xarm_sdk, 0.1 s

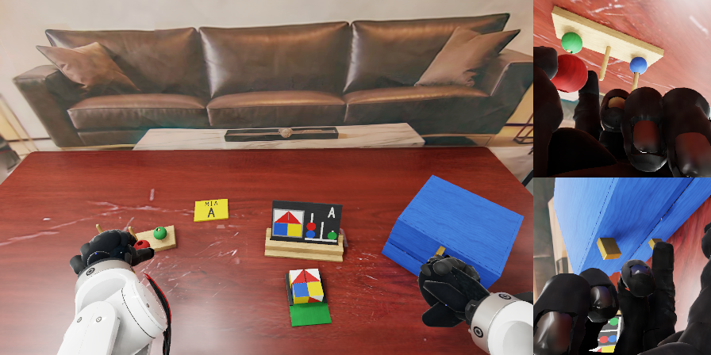R 409 -356 101, 19 -68 -71, -91 -39 13, 25, tips -53 -138 167, -25 -167 161, -30 -151 102, -14 -149 95, -3 -130 70. L 501 252 100, 63 -31 -71, 43 90 -1, 27, tips -25 136 201, -10 164 190, -1 133 118, 2 131 100, 14 126 83. Camera 165 -9 616, 73 1 -68, 1 -100 0
right.set_servo_cartesian([408.8, -356.4, 100.7, 169.9, -43.6, -59.8])
right.set_gripper_position(224)
right.move_thumb(-53.0, -138.0, 167.0)
right.move_index(-25.4, -167.1, 160.7)
right.move_middle(-30.3, -150.8, 101.7)
right.move_ring(-13.8, -149.2, 95.2)
right.move_little(-2.6, -130.1, 69.5)
left.set_servo_cartesian([500.6, 251.7, 100.3, -179.3, 44.5, 155.1])
left.set_gripper_position(249)
left.move_thumb(-24.9, 136.4, 200.6)
left.move_index(-10.2, 163.6, 189.6)
left.move_middle(-0.8, 133.3, 118.1)
left.move_ring(2.2, 131.3, 99.6)
left.move_little(14.2, 126.0, 83.3)

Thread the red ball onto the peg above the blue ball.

right.set_servo_cartesian([408.7, -356.5, 100.7, 169.8, -43.7, -59.8])
right.set_gripper_position(250)
right.move_thumb(-52.6, -138.1, 167.1)
right.move_index(-25.3, -166.8, 160.6)
right.move_ring(-13.9, -149.2, 95.1)
left.set_servo_cartesian([516.6, 283.7, 120.5, -179.9, 44.9, 155.1])
left.set_gripper_position(95)
left.move_thumb(-25.0, 136.3, 200.7)
left.move_index(-10.2, 163.7, 189.7)
left.move_middle(-0.9, 133.3, 117.9)
left.move_little(14.3, 125.9, 83.5)
